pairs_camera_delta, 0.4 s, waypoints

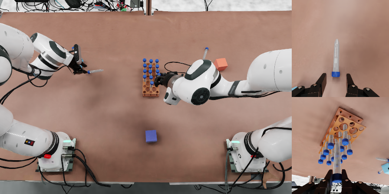R 72 -111 922, -35 -29 89, -87 44 -20, 20. L -390 -179 1116, 38 26 89, 18 92 -34, 41. Camera 1045, -1 -35 -94

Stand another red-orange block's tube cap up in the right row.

R: position x=-2 y=-4 z=+2 rotation rx=+0.2 ry=+0.2 rz=+0.2 grip=-20 | L: position x=+3 y=-3 z=+1 rotation rx=-0.1 ry=-0.1 rz=-0.3 grip=+1
